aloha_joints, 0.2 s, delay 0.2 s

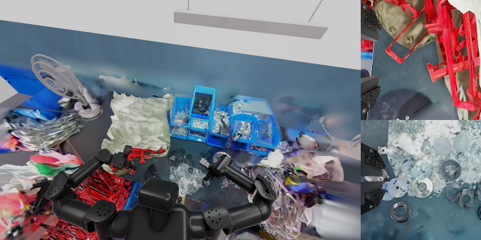R joints -77 -77 89 -123 -71 68 6, 345 -317 71, 12 12 -99, 77 -64 1, 8. L joints -66 74 -68 -109 140 62 62, 379 309 139, 17 -3 -98, -18 -98 0, 58. Camera -48 -65 1234, 66 -2 -75, 1 -100 3
[-1.146, 1.285, -1.179, -1.909, 2.451, 1.082, 1.075, 0.70, -1.346, -1.338, 1.546, -2.150, -1.243, 1.190, 0.104, 0.10]

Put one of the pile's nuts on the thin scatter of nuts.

[-1.146, 1.285, -1.179, -1.909, 2.451, 1.082, 1.075, 0.71, -1.333, -1.637, 1.635, -2.089, -0.801, 0.915, 0.564, 0.01]
